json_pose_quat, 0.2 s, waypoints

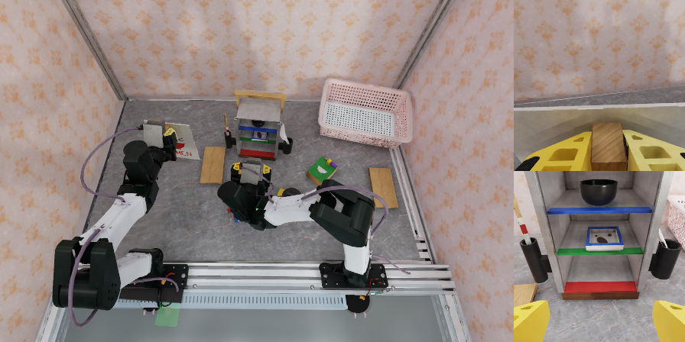R 313 7 146, 97 -13 -19, -13 -99 -1, 70. L 382 271 241, 98 -13 -15, -13 -99 0, 18. Camera -165 -1 939, 50 -1 -86, 0 -100 1
{"right": {"position": [0.313, 0.007, 0.146], "rotation": [0.037, 0.768, -0.054, 0.637], "gripper": 0.070}, "left": {"position": [0.382, 0.271, 0.241], "rotation": [0.042, 0.755, -0.050, 0.652], "gripper": 0.018}}

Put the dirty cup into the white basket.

{"right": {"position": [0.313, 0.007, 0.144], "rotation": [0.042, 0.771, -0.051, 0.634]}, "left": {"position": [0.386, 0.281, 0.229], "rotation": [0.043, 0.757, -0.050, 0.650], "gripper": 0.000}}
